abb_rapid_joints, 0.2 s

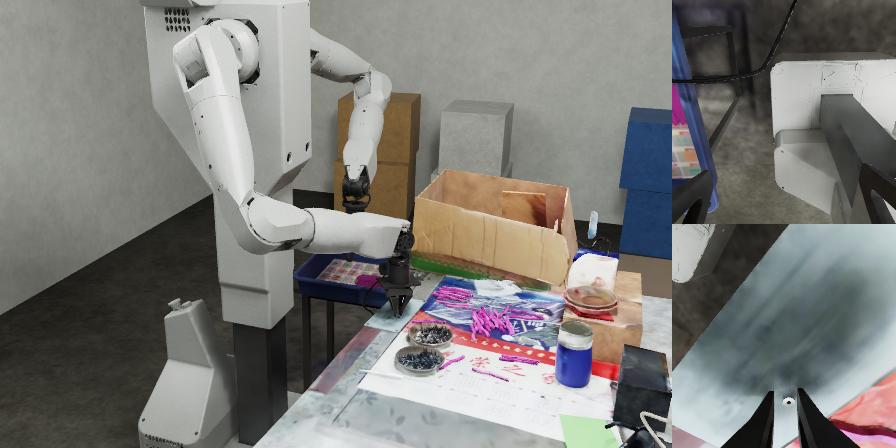R joints -32 -29 74 87 45 -22 73, 429 -30 21, 0 -2 -100, 81 58 -1, 14. L joints 43 61 -105 -121 120 11 -59, 224 201 72, -2 0 -100, -1 -100 0, 89. Torso joints -159. Base. Camera 882 -1674 888, -34 88 -34, 93 36 0
T_ROB_R: MoveAbsJ [-31.6,-28.5,74.3,86.7,44.6,-22.3,72.6], vmax, fine, tool0;
T_ROB_R: g_MoveTo 14.3;
T_ROB_L: MoveAbsJ [43.4,61.4,-104.9,-120.8,120.0,10.6,-59.4], vmax, fine, tool0;
T_ROB_L: g_MoveTo 89.1;
Set_torso [-159.1];
Set_base [0.0,0.0,0.0];

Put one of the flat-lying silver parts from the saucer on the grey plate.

T_ROB_R: MoveAbsJ [-32.4,-29.4,74.0,89.5,43.5,-22.5,74.9], vmax, fine, tool0;
T_ROB_R: g_MoveTo 13.5;
T_ROB_L: g_MoveTo 89.0;
